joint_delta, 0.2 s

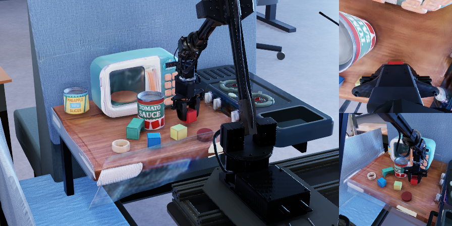R joints -6 26 12 0 51 -22, 351 -35 31, -1 0 -100, 27 -96 0, 30. Camera -889 554 638, 84 -36 -40, -40 -92 0

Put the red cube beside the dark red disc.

R495512492501486494489
